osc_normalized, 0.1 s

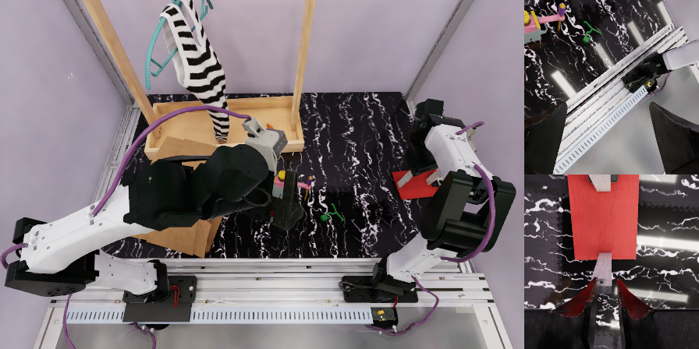R 326 -448 127, 11 -52 -85, -99 -11 -6, 21. L 113 -23 347, 45 -67 -60, -55 -73 41, 88. Camera -118 7 853, 51 2 -86, 0 -100 -2

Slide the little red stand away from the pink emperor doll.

[-0.003, -0.002, -0.014, 0.002, 0.001, -0.015, 0.80, 0.000, 0.000, 0.000, 0.000, 0.000, 0.000, -1.00]
